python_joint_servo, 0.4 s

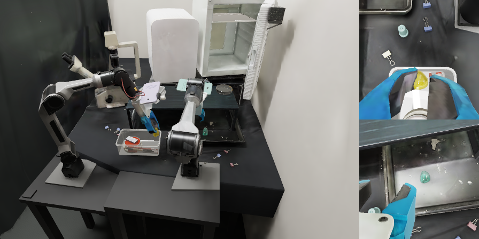R joints -6 37 -42 1 65 137, 199 -292 148, 57 -10 -82, -17 -99 1, 49. L joints -63 92 -87 -11 68 163, 133 -103 119, 3 -45 -89, -100 -2 -2, 18. Camera -714 -240 786, 81 2 -58, 3 -100 1
right.servo_j([-0.112, 0.645, -0.742, 0.011, 1.129, 2.390])
right.gripper.move(0.049)
left.servo_j([-1.105, 1.603, -1.517, -0.196, 1.188, 2.841])
left.gripper.move(0.018)

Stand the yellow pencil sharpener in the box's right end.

right.gripper.move(0.050)
left.servo_j([-1.094, 1.589, -1.449, -0.212, 1.159, 2.861])
left.gripper.move(0.005)
